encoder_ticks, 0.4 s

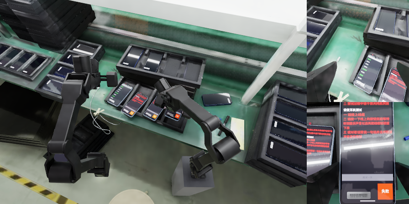R joints 31 84 64 -58 19 55, 278 -126 113, 33 -17 -93, -44 -90 1, 73. L joints -1 71 74 -44 0 0, 356 226 277, 77 -1 -64, -1 -100 -1, 86. Camera -149 -35 866, 53 2 -85, 1 -100 -2
2403,3005,2776,1391,2260,2676,73,2041,2851,2895,1549,2046,2052,86

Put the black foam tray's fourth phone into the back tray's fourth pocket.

2420,3020,3012,1196,2249,2604,59,2041,2851,2895,1549,2046,2052,86
